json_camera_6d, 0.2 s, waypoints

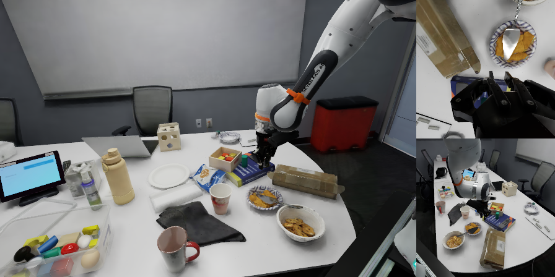R 243 117 883, 7 90 43, -83 29 -47, 32. Camera 630, -7 -90 -42
{"arm": {"position": [0.243, 0.117, 0.883], "rotation": [0.552, 0.327, -0.767, -0.831, 0.291, -0.474], "gripper": 0.032}}

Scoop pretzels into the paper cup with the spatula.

{"arm": {"position": [0.249, 0.125, 0.842], "rotation": [0.545, 0.336, -0.768, -0.836, 0.285, -0.469], "gripper": 0.032}}
